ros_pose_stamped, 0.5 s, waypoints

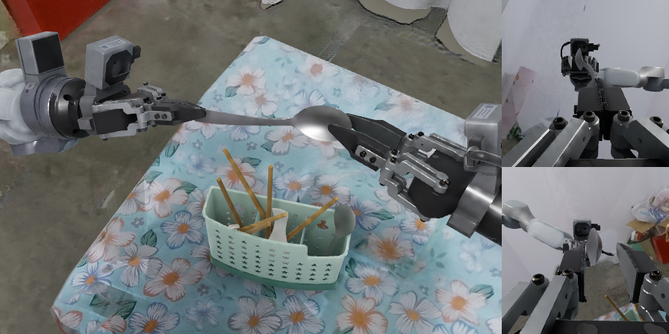R 506 -100 407, 8 100 -1, 91 -8 -41, 28. L 471 44 369, 12 -90 43, -91 7 41, 3. Camera 159 -217 868, 47 30 -83, 54 -84 0
right_pose: {position: {x: 0.5064, y: -0.1005, z: 0.4074}, orientation: {x: -0.614, y: -0.361, z: -0.405, w: 0.574}}
right_gripper: {position: 0.0284}
left_pose: {position: {x: 0.4707, y: 0.0439, z: 0.3693}, orientation: {x: 0.475, y: -0.247, z: 0.487, w: 0.690}}
left_gripper: {position: 0.0032}

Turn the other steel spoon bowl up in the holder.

right_pose: {position: {x: 0.5056, y: -0.0925, z: 0.4074}, orientation: {x: -0.614, y: -0.361, z: -0.405, w: 0.574}}
right_gripper: {position: 0.0000}
left_pose: {position: {x: 0.4709, y: 0.0439, z: 0.3689}, orientation: {x: 0.476, y: -0.247, z: 0.487, w: 0.690}}
left_gripper: {position: 0.0000}
